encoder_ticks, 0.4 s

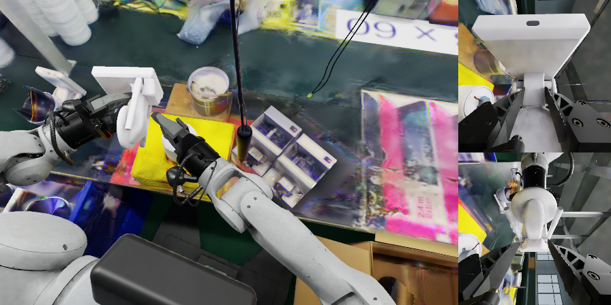R joints -63 -63 25 -123 -56 5 18, 311 218 317, 37 93 0, 1 0 100, 58. L joints 74 28 -15 -124 -158 10 -62, 338 303 317, 83 -55 -1, 1 0 100, 40. Camera 115 -32 818, 35 14 -93, 38 -92 0
1327,1329,2337,650,1413,2106,2249,58,2886,2369,1876,638,251,2166,1344,40

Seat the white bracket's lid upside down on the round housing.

1343,1289,2328,685,1406,2110,2256,58,2886,2369,1876,638,251,2166,1344,0
